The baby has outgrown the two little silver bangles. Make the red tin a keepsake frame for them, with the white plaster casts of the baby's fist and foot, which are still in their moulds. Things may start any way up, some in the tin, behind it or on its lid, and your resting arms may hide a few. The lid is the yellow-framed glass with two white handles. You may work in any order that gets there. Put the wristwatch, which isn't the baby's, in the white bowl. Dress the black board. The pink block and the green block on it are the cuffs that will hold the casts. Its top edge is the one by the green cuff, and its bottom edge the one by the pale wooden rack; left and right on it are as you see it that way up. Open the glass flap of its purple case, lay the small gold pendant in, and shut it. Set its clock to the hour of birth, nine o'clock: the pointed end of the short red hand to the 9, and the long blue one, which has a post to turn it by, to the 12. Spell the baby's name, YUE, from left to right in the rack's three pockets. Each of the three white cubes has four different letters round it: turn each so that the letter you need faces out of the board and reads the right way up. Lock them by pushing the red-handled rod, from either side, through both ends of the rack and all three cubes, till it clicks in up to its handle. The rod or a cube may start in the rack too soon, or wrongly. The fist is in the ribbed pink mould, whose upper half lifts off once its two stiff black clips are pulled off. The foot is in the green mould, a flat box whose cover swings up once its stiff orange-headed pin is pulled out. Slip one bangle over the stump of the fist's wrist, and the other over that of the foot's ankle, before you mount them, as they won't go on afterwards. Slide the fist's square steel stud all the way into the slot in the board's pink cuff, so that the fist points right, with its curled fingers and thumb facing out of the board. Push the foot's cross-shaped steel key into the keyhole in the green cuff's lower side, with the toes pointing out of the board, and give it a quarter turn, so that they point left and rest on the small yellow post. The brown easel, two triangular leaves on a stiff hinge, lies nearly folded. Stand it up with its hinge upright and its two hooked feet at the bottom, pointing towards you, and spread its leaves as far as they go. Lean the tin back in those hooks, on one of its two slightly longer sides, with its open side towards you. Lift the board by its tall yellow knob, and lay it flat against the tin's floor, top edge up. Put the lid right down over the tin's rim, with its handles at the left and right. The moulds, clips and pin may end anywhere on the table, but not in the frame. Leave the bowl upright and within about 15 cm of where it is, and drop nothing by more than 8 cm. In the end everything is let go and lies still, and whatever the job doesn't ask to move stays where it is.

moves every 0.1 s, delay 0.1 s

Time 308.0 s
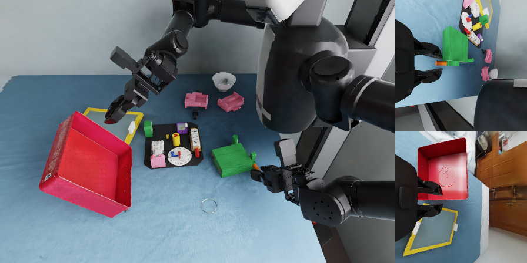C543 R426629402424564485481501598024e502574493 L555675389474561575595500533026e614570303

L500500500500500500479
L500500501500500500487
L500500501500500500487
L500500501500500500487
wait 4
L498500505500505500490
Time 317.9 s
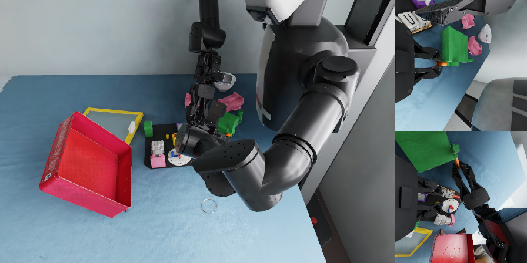C543 R499661426482579441423451458024e519544521 L531675429546561564582500442014e528592316

R530499510510487491500
R531499509510487491500
R530498509509487490500
R531498508508487489500
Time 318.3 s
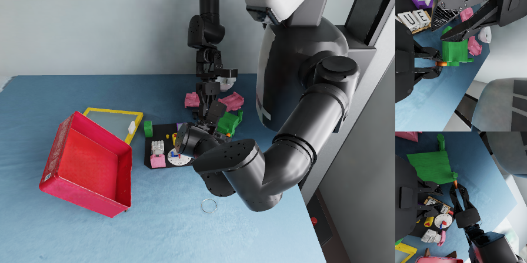C543 R514661431505588453428471438024e521537517 L531675429546561564582500442014e528592316

R528498507507489490500
R524498506506490492500
R519498504505492493500
R509499502502496496500
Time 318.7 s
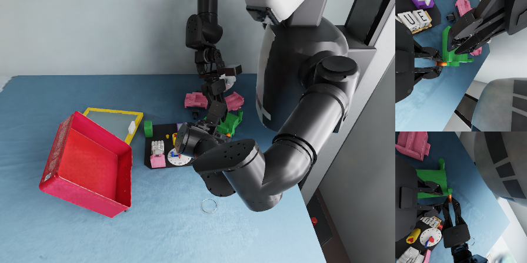C543 R526660434525590464436488424024e520536513 L531675429546561564582500442014e528592316

R508499501501497497500
R511499503502496496500
R511499502502496496500
R508499501502497497500
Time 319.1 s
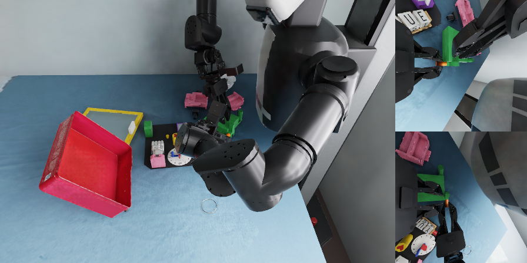C543 R530660436532589469439494421024e519536511 L531675429546561564582500442014e528592316

R506500501501497498500
R505500500501497498500
R505499501501498498500
R506499501501498498500
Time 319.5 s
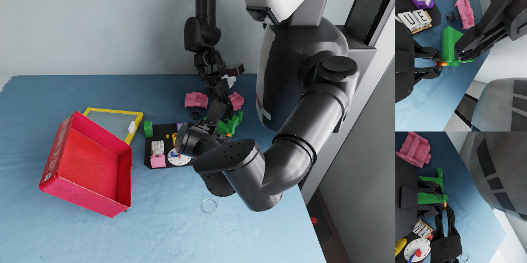C543 R533660436536589472442498418024e518536509 L531675429546561564582500442014e528592316

R506499501501498498500
R504499500
hold
hold
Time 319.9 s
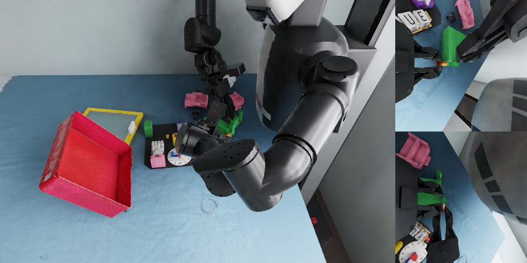C543 R535660437538588474444500417024e517536508 L531675429546561564582500442014e528592316

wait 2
R501506497500500499507
R502511495500500499507
R503512495500500500505
R502509497
R502507498
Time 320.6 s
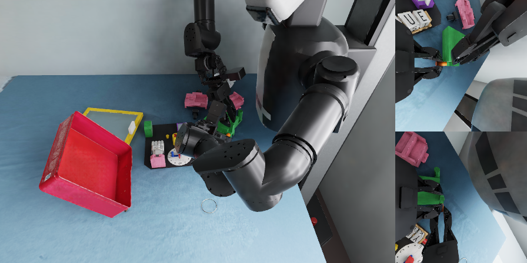C543 R536663435539588474444500417030e515538506 L531675429546561564582500442014e528592316

R501506498
R501506499
R501506499
R501505499
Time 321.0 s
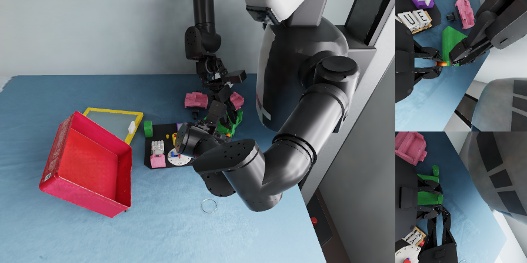C543 R537666434539588474444500417030e514540505 L531675429546561564582500442014e528592316

R501504499
R500504499e498507504
R499503500500500500470e498506505
R501501500500500500470
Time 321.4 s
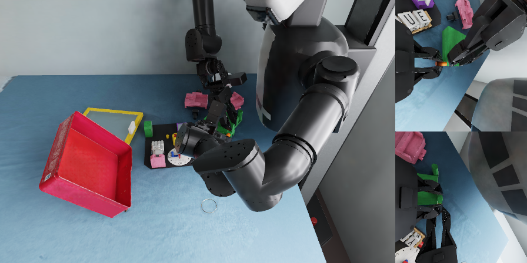C543 R537667434539588474444500417026e513541504 L531675429546561564582500442014e528592316

R499500500500500500479
R499500499500500500487
R499500499500500500487
R499500499500500501487
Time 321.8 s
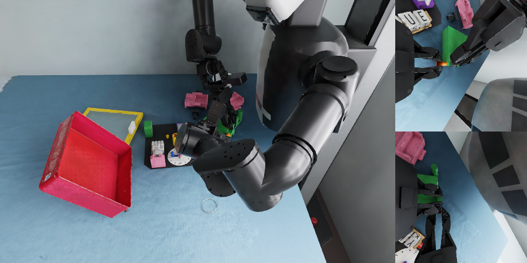C543 R537667434539588474444501417014e513542505 L531675429546561564582500442014e528592316

hold
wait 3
L498500498
L497500496
L495500494
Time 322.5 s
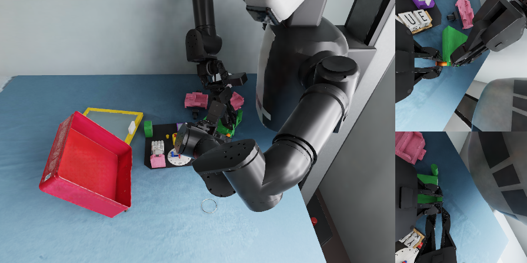C543 R537667434539588474444500417014e513542505 L531675428546561564582500442014e528592316

L495500493
R501501502 L492501490
R501501503 L490501487
R501501504 L490502487
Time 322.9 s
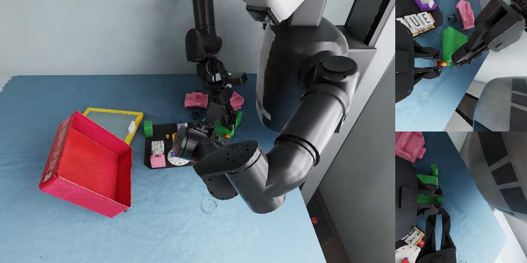C543 R537667433538588473444499417014e513542504 L530674426546561565581500442014e529591315

R501501502 L490502487
L490502487
L491502488
L493506490
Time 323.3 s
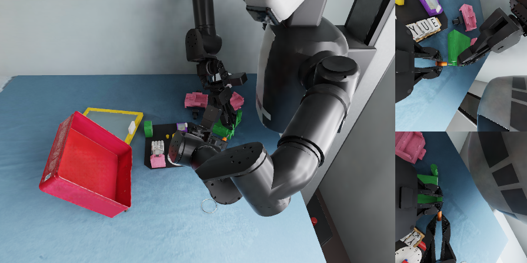C543 R537667434539589474444500417014e513542504 L527674422546561565581500442014e531591314

L494509492
L496509493
L499508496
L500507498
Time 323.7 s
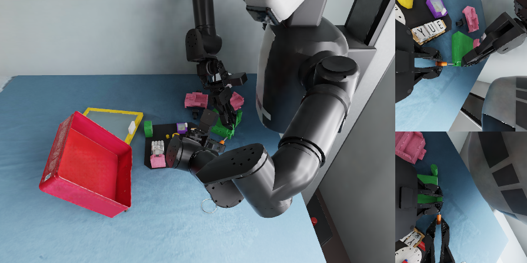C543 R537667434539589474444500417014e513542504 L524676420545561565582500442014e531591313

L500505498499501500514
L500504498499501500511
L500503498499500500509
L500503497
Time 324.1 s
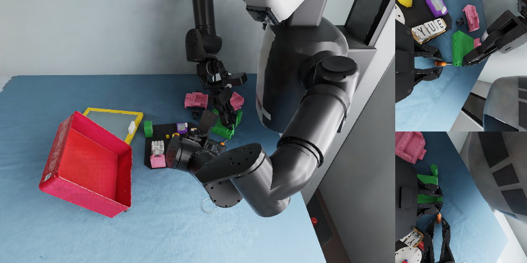C543 R537667434539589474444500417014e513542504 L525677420546561564581500442023e531592314

L500502497
L500502498
L500502498
L499497496
L497492493
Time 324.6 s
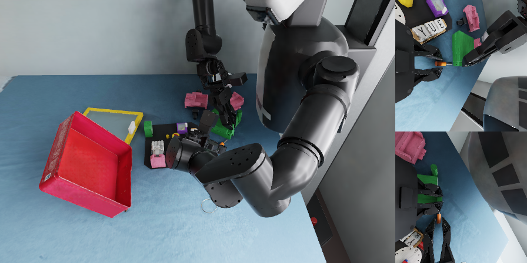C543 R537667434539589474444500417014e513542504 L525677419546561564581500442024e531592313

L495490492
L494489493
L494489493
L494489493
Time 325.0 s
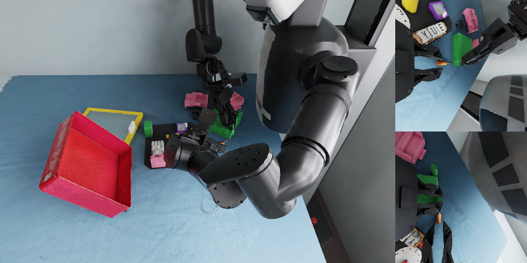C543 R537667434539589474444500417014e513542504 L523672417546561564581500442024e533590312

L496494495
L498499498
hold
L500501498
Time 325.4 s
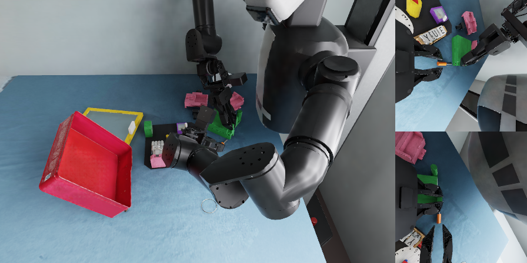C543 R537667434539589474444500417014e513542505 L522670416546561564581500442024e534588311

hold
hold
L500501498
L500501498
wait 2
R499496500498500498490
R497492501497500496490
R496490501496501494490
R495488500494501493490
R494487500493501492490
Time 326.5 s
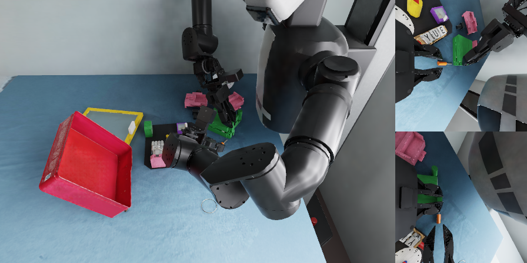C543 R537664435545584471444501417014e513544509 L522670415546561564581500442024e534588311

R493486500493501491490
R493486501493500491490
R492486501492500491490
R491486502492501490490
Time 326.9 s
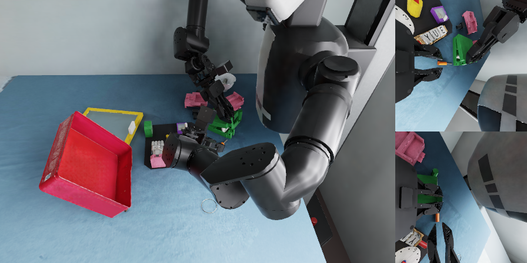C543 R535659436556574464445501417014e514550517 L522670415546562564581500442024e534588311

R491487502492501490490
R491488503493501491490
R490488503493501491490
R490488503493501491490
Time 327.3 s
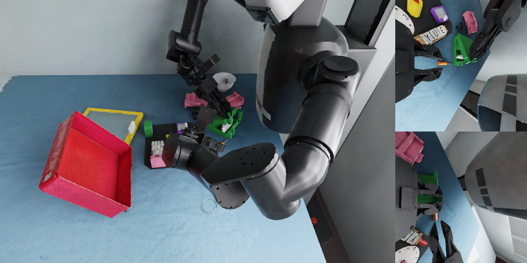C543 R533654437566561457444501417014e514558521 L522670415546562564581500442024e534588311

R489488503492501491490
R489489504492500491490
R489489504492501491490
R489490504492501491490
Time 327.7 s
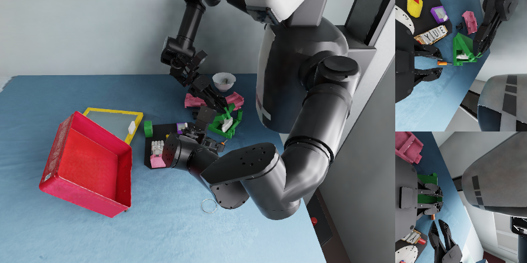C543 R530649439574547451445501417014e513566523 L522670415546562564581500442024e534588311

R488490504493501491490
R489492504494501492490
R490493503494500493490
R494496501496500497515
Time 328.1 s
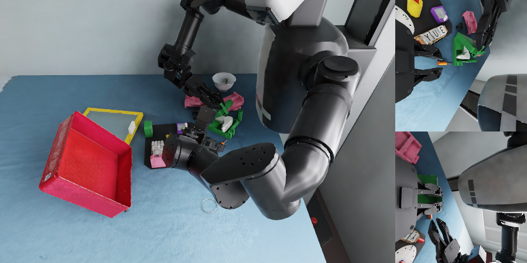C543 R526645442579532447444501417014e512573523 L522670415546562564581500442024e534588311

R497499499498500500515
R497499499499501501513
R498498499499501501505
R498498499
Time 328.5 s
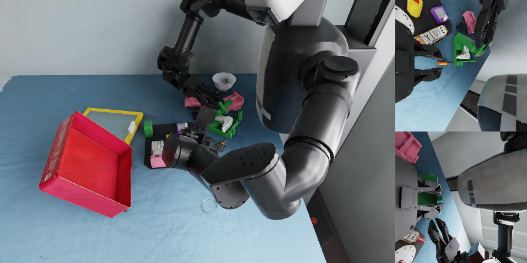C543 R525645442579529447444501417027e512576523 L522670415546562564581500442024e534588311

R498498499
R498498499
R498498499
R498498500
R498498500
R498498500
R498498500
R498498500
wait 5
R500501500504499506500
R500502500509499512500
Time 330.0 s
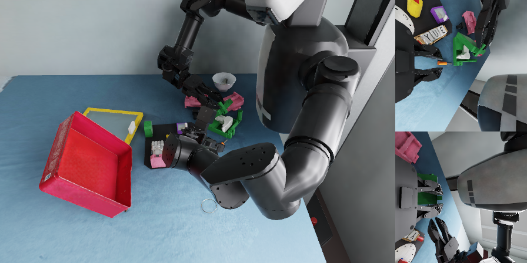C543 R525645442579531447444500417027e513574524 L522670415546562564581500442024e534588311

R499500500510500515500
R500499501510500515500
R501499501510499515500
R501499500510499515500
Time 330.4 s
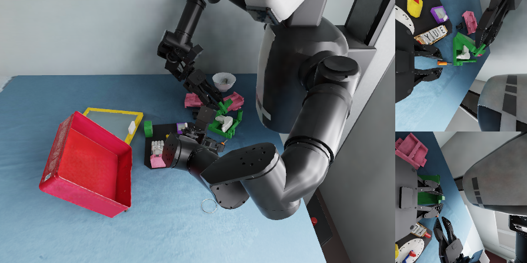C543 R525646442570554453444500417027e515560525 L522670415546562564581500442024e534588311

R501500501510499514500
R501500501510499514500
R501500501510499515500
R502500501510499515500
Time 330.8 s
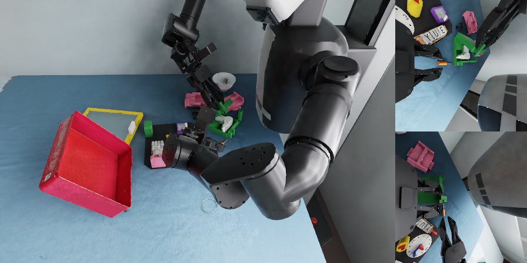C543 R524647442556574462444500417027e519546523 L522670415546562564581500442024e534588311

R502500501510499515500
R501500502510499515500
R501500501510499515500
R502500501511499515500
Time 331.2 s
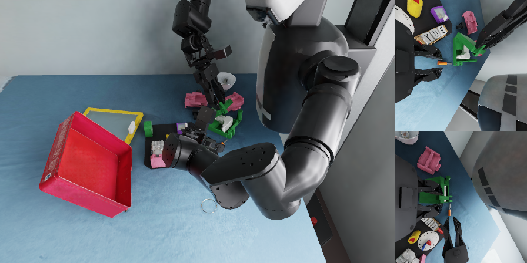C543 R524647442541587472445499417027e524534518 L522670415546562564581500442024e534588311

R502500501511499514500
R502500501510499514500
R502500501506499509473
R502499501502498503473
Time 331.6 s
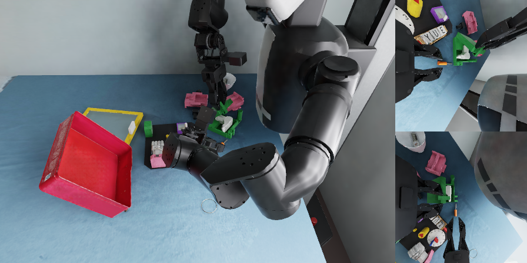C543 R524648442520597486445500417023e530521507 L522670415546562564581500442024e534588311

R500500501500500500482
R499500500500500500487
R499500500500500500487
R500500500500500500487
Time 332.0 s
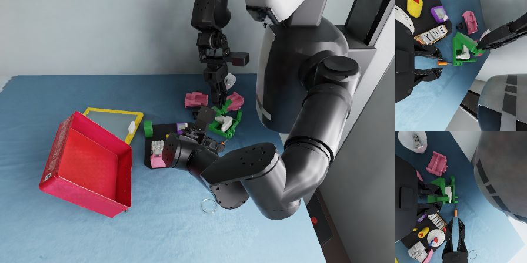C543 R524648443519597487446500416014e531520507 L522670415546562564581500442024e534588311

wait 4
R498499502499500498490
R497497503498500496490
R494496504497501494490
R492496505495501493490
R490496506494501492490
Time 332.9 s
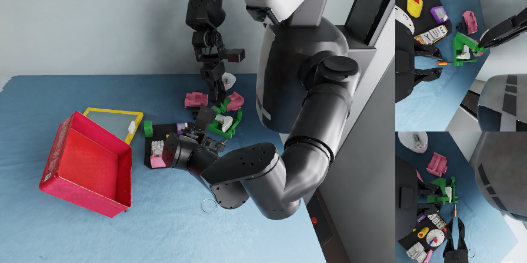C543 R523646444525596484446500416014e530523511 L522670415546562564581500442024e534588311

R489495507494501490490
R489495507494501490490
R489497507494501490490
R488497507494501490490
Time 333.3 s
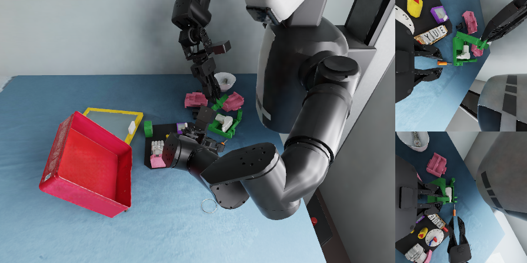C543 R519643446538589476446500416014e527531519 L522670415546562564581500442024e534588311

R488498507493501490490
R488498507493501491490
R489499507494502490490
R488499507494501490490
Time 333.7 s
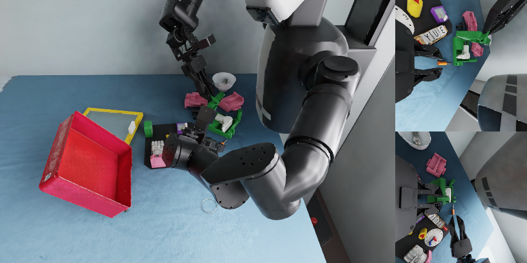C543 R515642449550581468446500416014e523541524 L522670415546562564581500442024e534588311

R488500507493501490490
R488501507493501490490
R489501507494501490490
R489501506494501491490
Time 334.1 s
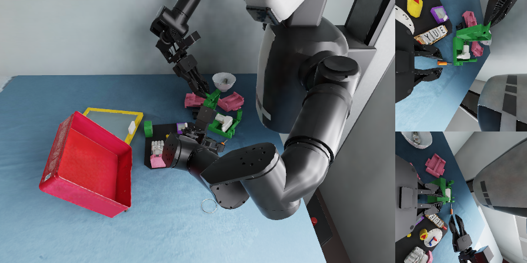C543 R511641452559571462446500416014e520550526 L522670415546562564581500442024e534588311

R489502506493500491490
R488503506493500490490
R489504506494501490490
R493503503497501494490
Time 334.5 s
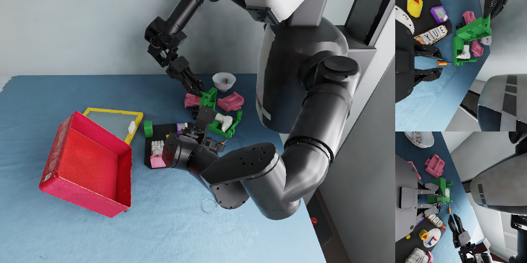C543 R506641455569557455446500416014e515562525 L522670415546562564581500442024e534588311

R495503502497500495490
R494501502496500495490
R495503503496501495490
R496502502497500496490
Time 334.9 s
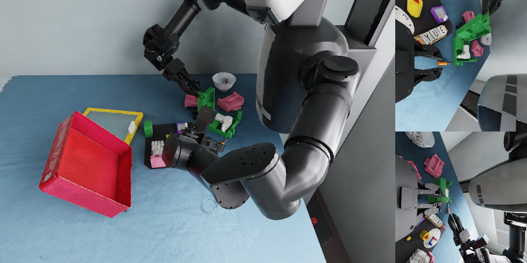C543 R503642457573549453445500416014e513569524 L522670415546562564581500442024e534588311

R496502501497500496490
R495502501497500496490
R495502502497500496490
R497502501498500497490
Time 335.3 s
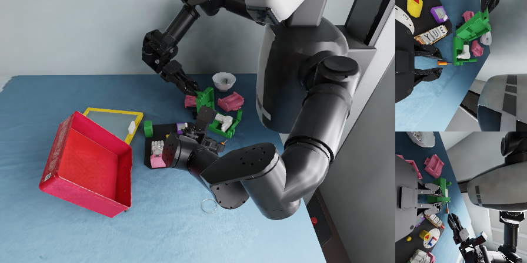C543 R502642458576543451446500416014e512574522 L522670415546562564581500442024e534588311

R499501499499500499515
R500500499500500500515
R500500499500500500513
R500500499500500500505
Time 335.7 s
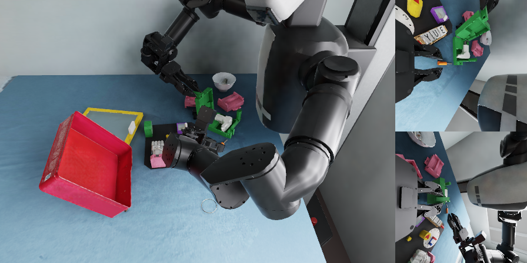C543 R501643458576541450445500416025e511576522 L522670415546562564581500442024e534588311

hold
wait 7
L498501498499499500500e501499499
L493502491497496501500e507497494
L488504482494491502500e515494488
